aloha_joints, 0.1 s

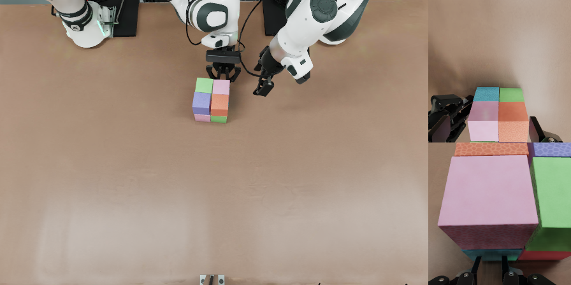R joints 62 36 12 -109 -64 133 127, 279 51 35, 57 -5 -82, -8 -100 0, 26. L joints -26 -6 -15 -140 -27 143 -107, 358 158 206, -3 -30 -95, 100 -10 0, 89. Camera 860 28 1034, -33 -1 -94, 0 100 -1
[-0.462, -0.097, -0.269, -2.449, -0.466, 2.490, -1.861, 0.99, 1.081, 0.629, 0.202, -1.900, -1.120, 2.328, 2.214, 0.29]

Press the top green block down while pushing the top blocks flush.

[-0.462, -0.097, -0.269, -2.449, -0.466, 2.490, -1.861, 1.00, 1.098, 0.618, 0.224, -1.912, -1.108, 2.303, 2.235, 0.29]
